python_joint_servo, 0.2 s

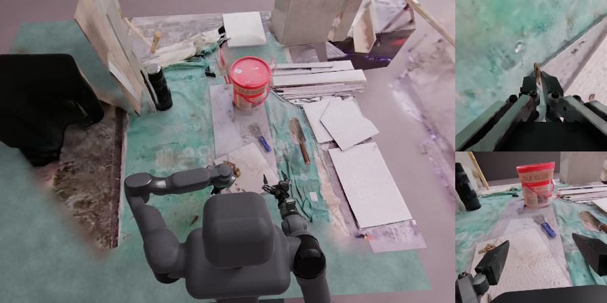R joints -101 75 34 129 13 -14 0, 419 -214 197, 95 14 -28, 15 -99 0, 88. L joints -5 -64 66 -100 -152 -39 -83, 389 62 49, 8 11 -99, 80 -60 0, 9. Camera -103 18 1442, 47 -1 -88, -5 -100 -2
right.servo_j([-1.757, 1.314, 0.592, 2.246, 0.232, -0.238, -0.007])
right.gripper.move(0.088)
left.servo_j([-0.095, -1.115, 1.150, -1.746, -2.649, -0.677, -1.454])
left.gripper.move(0.009)

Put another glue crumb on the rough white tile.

left.servo_j([-0.117, -1.204, 1.135, -1.679, -2.660, -0.686, -1.483])
left.gripper.move(0.000)
